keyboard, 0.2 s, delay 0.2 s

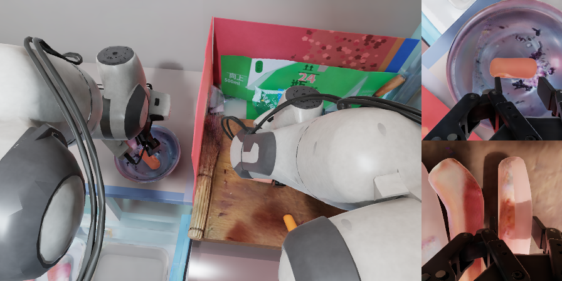R 180 822 390, 2 100 0, -14 0 -99, 45. L -182 787 460, -1 100 -1, -67 0 74, 47. Camera 882, 0 85 52, 100 0 0

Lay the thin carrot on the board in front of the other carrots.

R> d3 r8 s16 e7
